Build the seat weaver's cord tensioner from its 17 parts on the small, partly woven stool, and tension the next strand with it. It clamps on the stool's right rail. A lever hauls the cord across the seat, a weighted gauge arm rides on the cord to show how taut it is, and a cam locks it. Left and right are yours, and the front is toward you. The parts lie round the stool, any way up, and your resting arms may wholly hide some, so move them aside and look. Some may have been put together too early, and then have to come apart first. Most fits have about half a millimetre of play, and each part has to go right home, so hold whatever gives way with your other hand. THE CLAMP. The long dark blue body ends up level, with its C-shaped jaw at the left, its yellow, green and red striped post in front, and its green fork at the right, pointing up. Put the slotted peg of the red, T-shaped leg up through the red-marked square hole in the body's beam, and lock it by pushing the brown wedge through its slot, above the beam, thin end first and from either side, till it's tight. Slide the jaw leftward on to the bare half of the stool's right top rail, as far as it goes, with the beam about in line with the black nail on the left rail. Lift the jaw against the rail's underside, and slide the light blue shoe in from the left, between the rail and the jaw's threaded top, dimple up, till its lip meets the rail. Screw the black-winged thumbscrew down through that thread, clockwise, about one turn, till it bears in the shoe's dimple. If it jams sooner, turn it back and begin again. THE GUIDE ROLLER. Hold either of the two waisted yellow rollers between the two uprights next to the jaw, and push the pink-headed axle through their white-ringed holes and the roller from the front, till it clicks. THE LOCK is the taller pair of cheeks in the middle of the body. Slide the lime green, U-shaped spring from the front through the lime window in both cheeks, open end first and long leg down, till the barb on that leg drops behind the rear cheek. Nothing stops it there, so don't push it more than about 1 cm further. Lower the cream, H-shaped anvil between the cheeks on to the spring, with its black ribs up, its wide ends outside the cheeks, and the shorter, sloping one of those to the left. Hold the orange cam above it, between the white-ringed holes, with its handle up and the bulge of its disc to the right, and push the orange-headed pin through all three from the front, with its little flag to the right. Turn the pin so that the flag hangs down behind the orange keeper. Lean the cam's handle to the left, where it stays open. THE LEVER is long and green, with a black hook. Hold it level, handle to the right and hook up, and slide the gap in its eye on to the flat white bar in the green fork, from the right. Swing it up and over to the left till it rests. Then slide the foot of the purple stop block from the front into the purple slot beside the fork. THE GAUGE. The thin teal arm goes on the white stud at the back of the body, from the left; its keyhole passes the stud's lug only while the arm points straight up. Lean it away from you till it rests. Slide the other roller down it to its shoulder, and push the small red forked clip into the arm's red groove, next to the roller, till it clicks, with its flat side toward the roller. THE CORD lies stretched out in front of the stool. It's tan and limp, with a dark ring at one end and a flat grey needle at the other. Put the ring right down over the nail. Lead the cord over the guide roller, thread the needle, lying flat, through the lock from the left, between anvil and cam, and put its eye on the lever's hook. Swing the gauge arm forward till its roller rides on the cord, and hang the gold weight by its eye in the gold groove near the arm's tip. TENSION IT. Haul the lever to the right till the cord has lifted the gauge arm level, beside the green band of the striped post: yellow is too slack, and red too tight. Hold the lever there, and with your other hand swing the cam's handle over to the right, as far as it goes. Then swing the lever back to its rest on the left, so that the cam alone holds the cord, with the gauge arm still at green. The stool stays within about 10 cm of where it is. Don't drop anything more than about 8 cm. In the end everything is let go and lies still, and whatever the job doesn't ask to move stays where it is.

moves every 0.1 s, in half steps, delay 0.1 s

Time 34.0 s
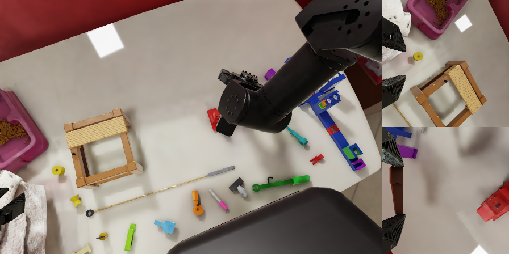C576 R540714347514581556407492535074e565590307 L392678254514586549596500473040e415611149

R529546535515486482490
R534548528514486482490e487562484
R522554515509488488490e498564482
R524558509505494491490
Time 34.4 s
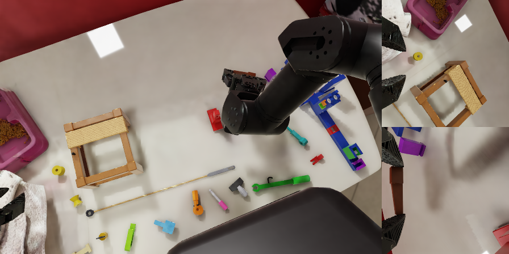C576 R544721354516574565403498525074e561598304 L392678254514586549596500473040e415611149

R518554505504494491490
R510544502503494493490
R508536501502496494490e510542485
R504524500e519530490
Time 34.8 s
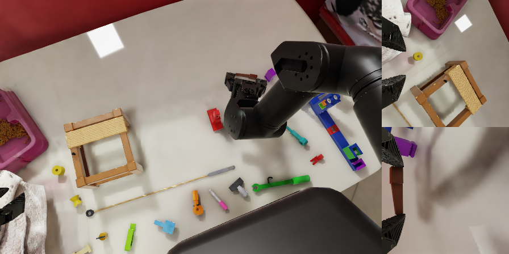C576 R546729356517571568403502522074e560607301 L392678254514586549596500473040e415611149

R510522495
R506520496
R501518496
R500518496
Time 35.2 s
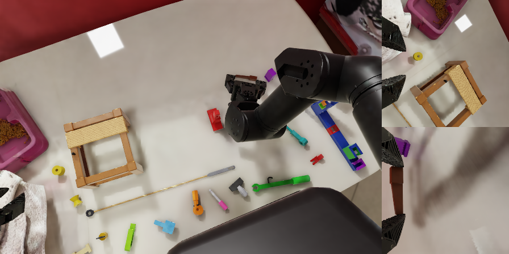C576 R547733356518571568403503522074e562611299 L392678254514586549596500473040e415611149

R500518496e514522491
R501518496e517524489
R508516495
R508510497
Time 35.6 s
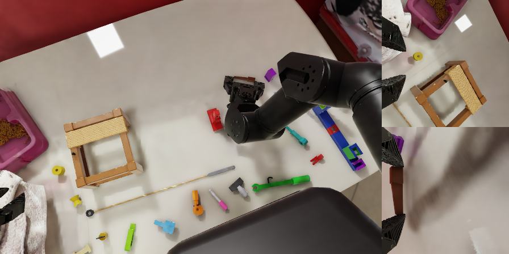C576 R546735356517571568402503522074e563614298 L392678254514586549596500473040e415611149

R501504496
hold
hold
R501502498500500500515
